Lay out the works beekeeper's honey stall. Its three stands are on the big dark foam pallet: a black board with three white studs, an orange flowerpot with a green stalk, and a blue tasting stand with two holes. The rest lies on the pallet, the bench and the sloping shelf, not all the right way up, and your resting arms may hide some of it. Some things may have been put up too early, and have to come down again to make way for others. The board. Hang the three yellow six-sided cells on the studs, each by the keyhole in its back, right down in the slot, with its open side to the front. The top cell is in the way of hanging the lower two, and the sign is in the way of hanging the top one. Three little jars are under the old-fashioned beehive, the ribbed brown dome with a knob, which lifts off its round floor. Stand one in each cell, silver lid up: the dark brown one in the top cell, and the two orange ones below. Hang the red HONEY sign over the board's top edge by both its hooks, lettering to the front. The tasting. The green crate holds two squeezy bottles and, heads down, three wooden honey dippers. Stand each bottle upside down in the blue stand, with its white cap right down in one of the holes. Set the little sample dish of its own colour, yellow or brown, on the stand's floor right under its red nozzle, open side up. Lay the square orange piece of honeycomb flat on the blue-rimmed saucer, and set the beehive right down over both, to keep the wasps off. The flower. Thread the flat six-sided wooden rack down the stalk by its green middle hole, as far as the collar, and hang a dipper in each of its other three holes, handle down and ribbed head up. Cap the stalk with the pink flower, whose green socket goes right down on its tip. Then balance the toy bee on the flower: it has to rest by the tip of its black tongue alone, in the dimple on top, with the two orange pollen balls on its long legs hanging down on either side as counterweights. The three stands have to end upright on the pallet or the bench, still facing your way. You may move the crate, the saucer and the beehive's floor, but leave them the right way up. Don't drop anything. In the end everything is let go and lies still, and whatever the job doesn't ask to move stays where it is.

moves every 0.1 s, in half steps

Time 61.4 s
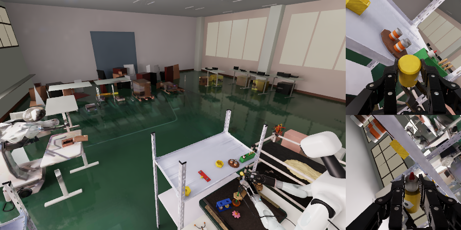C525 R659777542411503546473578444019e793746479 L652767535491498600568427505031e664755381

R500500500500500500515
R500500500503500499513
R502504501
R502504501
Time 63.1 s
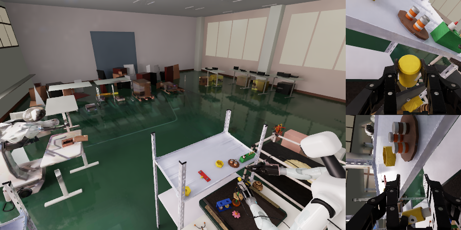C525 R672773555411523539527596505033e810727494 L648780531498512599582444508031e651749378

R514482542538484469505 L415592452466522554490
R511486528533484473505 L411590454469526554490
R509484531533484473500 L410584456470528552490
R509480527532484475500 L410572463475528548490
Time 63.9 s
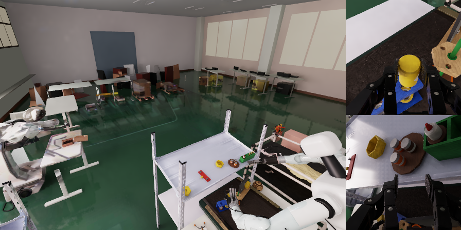C525 R676766565414540532551563559039e807698511 L625813515514550586599499485031e625726390

R511478521533480478500 L493500503
R510482518533478478500 L500494504
R509480520530478479500 L496498500
R510478532542466470500 L493498500
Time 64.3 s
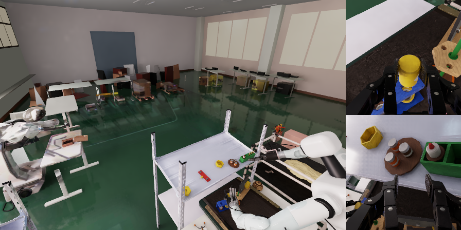C525 R679763570416547528548538579039e803686515 L626813515514550586599500484031e625726391

R512474545555454461500 L494498501
R512472552557452462500 L496498500
R510476544550454465500
R508486529534466476500
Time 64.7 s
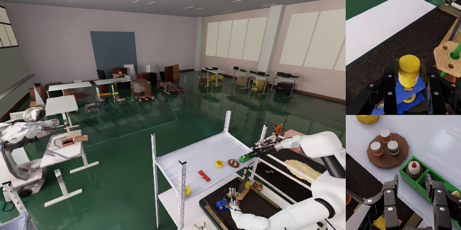C525 R682759580422558522525496597039e792676518 L625812515513550586599500485031e624726391

R503490518521476485500
R502498504510486492500
R497498498502496497500
R496500495
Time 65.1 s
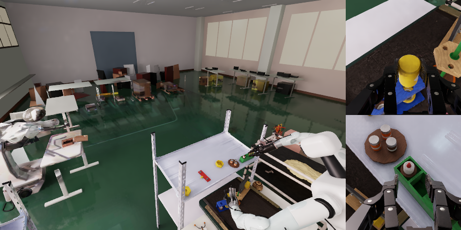C525 R683758581423561520517489598039e788675519 L625812515513550586599500485031e624726391

hold
hold
hold
L502506501501500498490
L502510501
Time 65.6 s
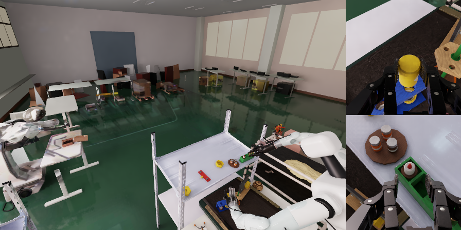C525 R683758581423561520517489598039e788675519 L624812515513549586599500485031e625726391

L507522500
L510528499
L507530500
L507526500
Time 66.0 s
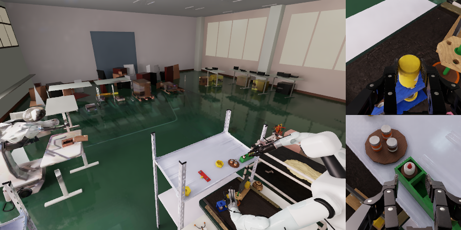C525 R683758581423561520517489598039e788675519 L624817515513549586599500485031e627729394

L509520501
L509518501
L508520498
L508526495
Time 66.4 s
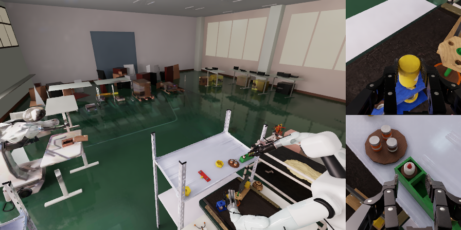C525 R683758581423561520517489598039e788674519 L624817516513548587599499485031e629731396

L509526494
L508528491
L507530488
L508530486
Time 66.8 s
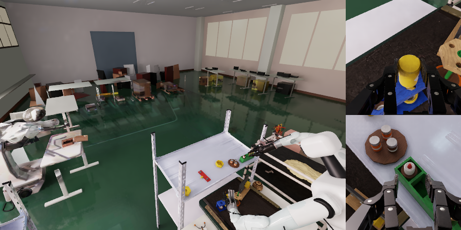C525 R683758581423561520517489598039e788674519 L624817517513547587599498486032e630732398

L507530485
L508530484
L508530484
L508530484
L508530484
L508530484
L508530484
L508530484
L508530484
L506530483
L508530484
L508530484
L507520485
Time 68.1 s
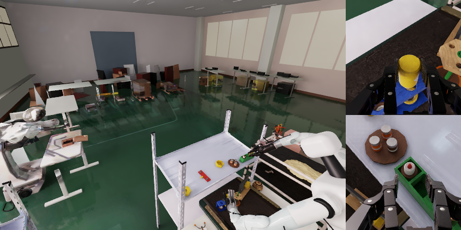C525 R683758581423561520517489598039e788674519 L624817518513547587599498486031e630732398

L506510487
L503500488
L501492491
L497486493
